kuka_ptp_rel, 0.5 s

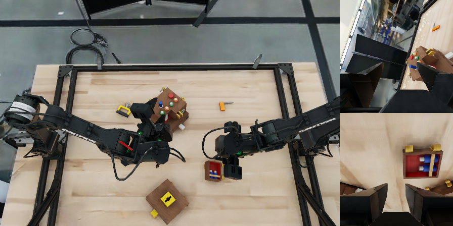R joints 10 79 37 -16 9 14, -35 -140 78, 5 54 -84, -99 10 1, 27. L joints -12 101 61 -10 -75 18, 83 63 203, 91 -36 -21, -32 -30 -90, 77. Camera -309 19 1022, 42 1 -91, -1 -100 -1

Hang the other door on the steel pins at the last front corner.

R: PTP_REL {A1 1.12, A2 2.85, A3 3.63, A4 -6.01, A5 -1.56, A6 0.24}
R: GRIP(26.1)
L: GRIP(77.8)
